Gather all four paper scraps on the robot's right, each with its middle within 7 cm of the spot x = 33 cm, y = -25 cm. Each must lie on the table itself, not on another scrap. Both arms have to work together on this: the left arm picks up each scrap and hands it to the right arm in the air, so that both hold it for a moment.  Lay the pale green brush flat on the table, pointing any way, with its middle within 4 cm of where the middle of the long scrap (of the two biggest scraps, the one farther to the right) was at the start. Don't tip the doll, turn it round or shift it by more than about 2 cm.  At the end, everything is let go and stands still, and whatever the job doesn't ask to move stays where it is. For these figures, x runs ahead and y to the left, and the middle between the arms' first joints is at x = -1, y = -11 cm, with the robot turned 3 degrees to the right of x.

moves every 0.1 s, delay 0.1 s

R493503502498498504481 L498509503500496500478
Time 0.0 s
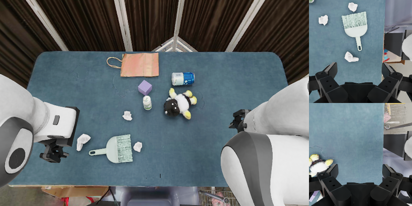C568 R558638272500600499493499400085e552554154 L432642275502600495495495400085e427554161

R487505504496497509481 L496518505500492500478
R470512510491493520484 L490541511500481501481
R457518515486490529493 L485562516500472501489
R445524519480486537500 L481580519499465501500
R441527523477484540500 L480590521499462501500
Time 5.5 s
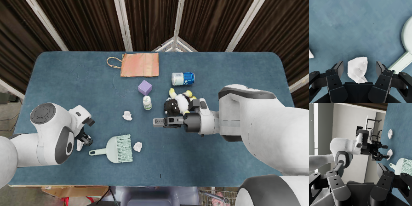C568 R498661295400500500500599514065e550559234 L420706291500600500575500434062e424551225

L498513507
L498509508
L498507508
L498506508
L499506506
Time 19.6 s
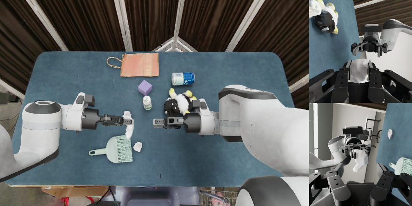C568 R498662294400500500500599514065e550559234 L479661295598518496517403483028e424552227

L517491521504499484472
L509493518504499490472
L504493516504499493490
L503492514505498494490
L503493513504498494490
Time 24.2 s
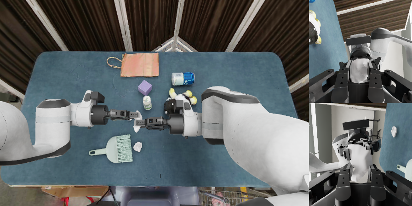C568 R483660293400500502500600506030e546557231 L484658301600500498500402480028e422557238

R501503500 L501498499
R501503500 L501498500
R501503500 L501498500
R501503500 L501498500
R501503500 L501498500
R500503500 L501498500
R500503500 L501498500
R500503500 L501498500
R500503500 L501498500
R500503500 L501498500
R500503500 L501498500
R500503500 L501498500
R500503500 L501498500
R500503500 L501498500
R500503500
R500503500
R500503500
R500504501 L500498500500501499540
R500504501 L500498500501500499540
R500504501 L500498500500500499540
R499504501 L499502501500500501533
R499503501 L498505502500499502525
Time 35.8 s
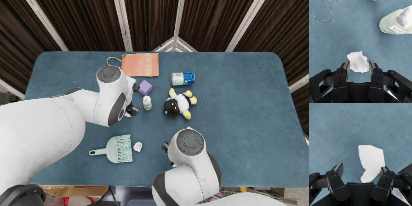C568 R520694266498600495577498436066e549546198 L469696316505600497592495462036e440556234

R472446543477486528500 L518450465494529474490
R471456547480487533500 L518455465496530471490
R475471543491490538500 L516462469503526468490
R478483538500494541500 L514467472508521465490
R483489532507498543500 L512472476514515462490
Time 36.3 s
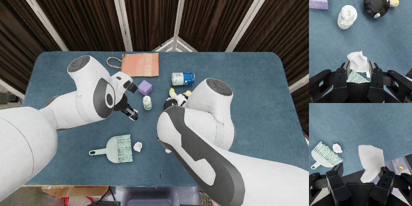C568 R511673278464590474582517445066e553546198 L477679307537592487568464436036e435550222

R488489528511501545500 L510474477517511460490
R490486528514502546500 L508475479519508459490
R492485528515504546500 L507475479519507458490
R493486529516505546500 L508475481520506457490
R494487529517505546500 L509475482520506457490
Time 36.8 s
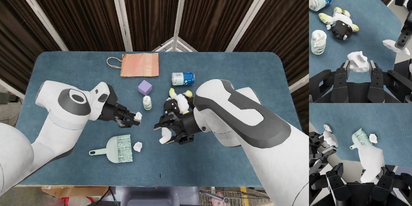C568 R504665285420558486556565449066e554548206 L482671300578562496535451420036e431549218

R495489530517506544500 L509477484519505457490
R496491532516506543500 L509480486518505458490
R498496531514506534500 L508485490515505464490
R500501528512505527500 L506490493513504469490
R502506523508503516500 L504495497508503480490
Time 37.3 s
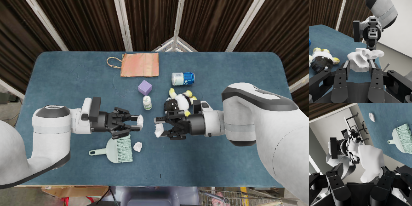C568 R500658290401511498511591460066e553552222 L485662294599516500507461408036e427551226

R503506519506502509500 L502497501504502488490
R503506516504502505500 L501498503501502493490
R503503515504502504500 L501496503500502496490
R504503513504502503500 L500496502499502496490
R505504513504502503500 L500496502499502497490
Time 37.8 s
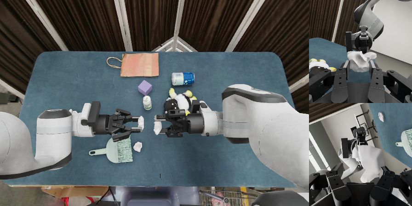C568 R500658292400502499502593463066e552556230 L486661293600504500502466406036e426555233

R505505511502502502500 L500498501498502498490
R503505507
R501504504
R499502501 L500501498
L500500497
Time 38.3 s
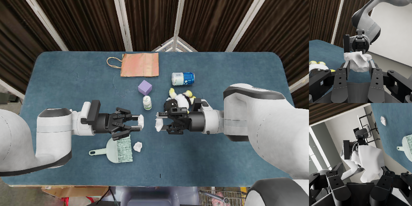C568 R501660295400500501500594465066e552558233 L486661294600502500501466406036e425555234

R499498499 L500500497
R500497499 L499499498
R500497499
R500498499
R500498499
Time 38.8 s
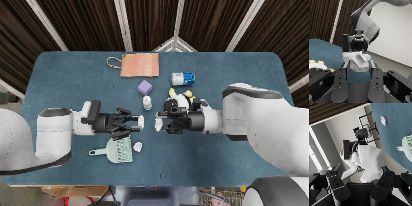C568 R501660295400500501499594466066e552559234 L486661294600502498499465406036e425556235

R500498499
R500498499
R500498499
R500498499 L497503501500500505490
R500498498 L493507502500500510490
R500499498 L484517507501500523490
R500500498 L477524511501499533490
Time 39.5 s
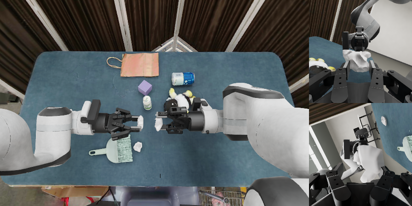C568 R501659296400500501499594466066e552558233 L485662294600507498500464407036e426555233

R500501498 L471528514501499542490
R500501498 L470528514501499546490
R500501498 L469528514501499548490
L469529513501499548490
L469531513501499548490
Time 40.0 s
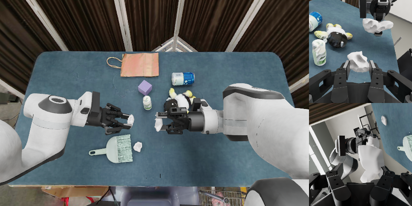C568 R501659295400499501499594466066e552558233 L473675299582557497518470406036e428550222

L468533512501499548490
L467534512501499548490
L467534512502499547490
L469536511502499543467
L472540510502499540467
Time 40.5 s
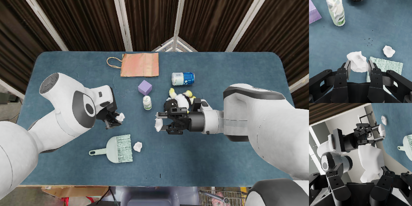C568 R501659295400499501499594465066e552558233 L459685305532595497531487406033e432549220

L480545507501499529467
L487549506501498520490
L494549506501498510490
L498548506501499505490
L501540506
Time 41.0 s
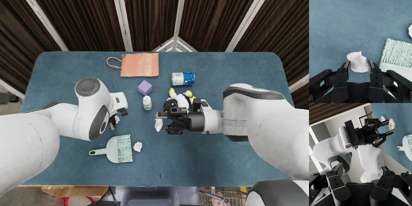C568 R501659295400500501500594465066e552558233 L452699306500600498534498406033e435553229

L501532506
L502521506
L502512506
L503507506
L503504505
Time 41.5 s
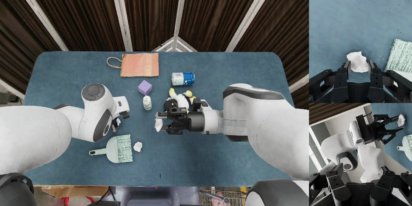C568 R501659295400500501500594465066e552558233 L452708307499600498534498406033e437557237

L502504503
L501503501
L500503500500500500537
L499501500500500500537
L499500500500500500537
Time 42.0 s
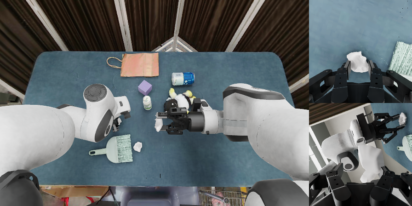C568 R501659295400500501500594465066e552558233 L452709308499600499534499406037e438558238

L500499500500500499529
L500499500500500499521
L500499500500500499513
L500499500500500499505
hold
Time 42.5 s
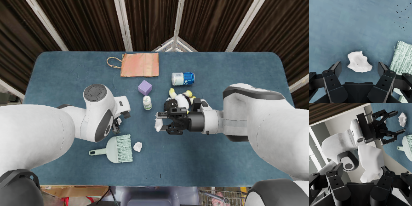C568 R501659295400500501500594465066e552558233 L452709308499600499534500406070e438558238

hold
hold
hold
hold
hold
hold
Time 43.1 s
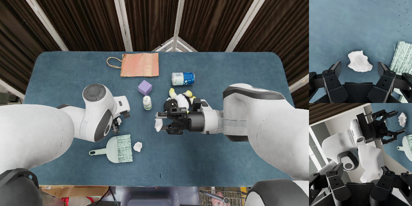C568 R501659295400500501500594465066e552558233 L452709308499600499534499406070e437558238

hold
hold
hold
hold
L500493499
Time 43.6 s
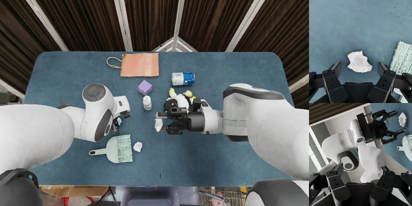C568 R501659295400500501500594465066e552558233 L452709308500600499534499406070e437558237

L500487499
L500471499
L500457498
L503449495495496498500
L505446492492493495500
L512454490485486488500
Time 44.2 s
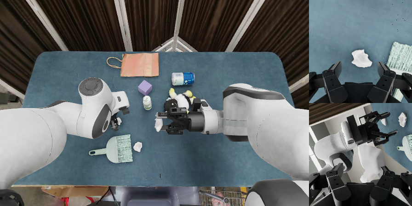C568 R501659295400500501500594465066e552558233 L453699309501600498536498407070e436554232

L517463490479481483500
L521473490474477479500
L523479493472475477500
L525483495470473476500
L526486497469473475500
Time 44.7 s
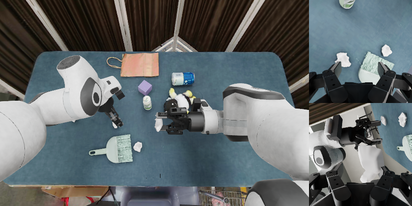C568 R501659295400500501500594465066e552558233 L460685305528593477554465424070e433552227

L526488498468472475500
L526488498467472476500
L525487498467472477500
L525486498466472477500
L525485498466472476500
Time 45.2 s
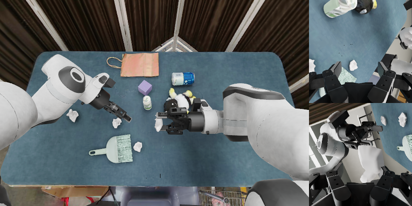C568 R501659295400500501500594465066e552558233 L471678304567566465555425464070e429556236

L525484497466472476500
L524483496465472475500
L524483494465473475500
L523484490465474475500
L523484489466474476500
